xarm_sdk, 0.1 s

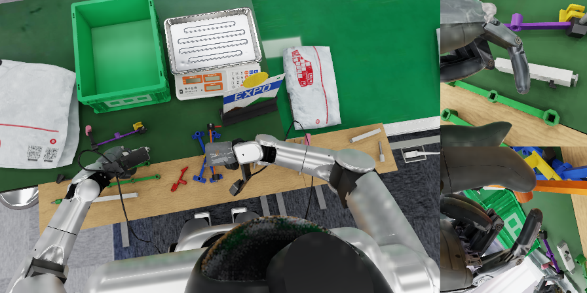R 302 8 86, 33 10 -94, 9 99 14, 20, tips 65 141 102, 66 141 131, 26 100 80, 23 99 84, 8 124 87. L 341 285 75, -15 -40 -91, -97 -11 20, 28, tips 40 -133 112, 23 -139 146, -11 -109 87, -17 -111 85, -26 -133 88. Camera 155 10 1008, 22 -3 -98, -13 -99 0
right.set_servo_cartesian([301.6, 7.6, 86.3, 171.5, 18.7, 172.0])
right.set_gripper_position(164)
right.move_thumb(65.0, 140.6, 101.8)
right.move_index(66.5, 141.1, 130.8)
right.move_middle(26.1, 100.4, 80.5)
right.move_ring(22.5, 98.8, 83.9)
right.move_little(8.4, 124.1, 87.4)
left.set_servo_cartesian([340.6, 285.2, 75.5, 167.3, -21.9, -78.8])
left.set_gripper_position(221)
left.move_thumb(39.9, -132.5, 112.5)
left.move_index(22.9, -138.7, 146.4)
left.move_middle(-11.1, -108.8, 86.7)
left.move_ring(-17.2, -111.3, 84.9)
left.move_little(-26.2, -132.7, 88.1)

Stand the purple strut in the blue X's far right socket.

right.set_servo_cartesian([303.6, 6.7, 88.6, 171.3, 18.7, 171.7])
right.set_gripper_position(204)
right.move_thumb(64.8, 140.9, 101.3)
left.set_servo_cartesian([388.2, 336.0, 71.5, 175.0, -9.1, -77.4])
left.set_gripper_position(207)
left.move_thumb(40.2, -132.0, 113.4)
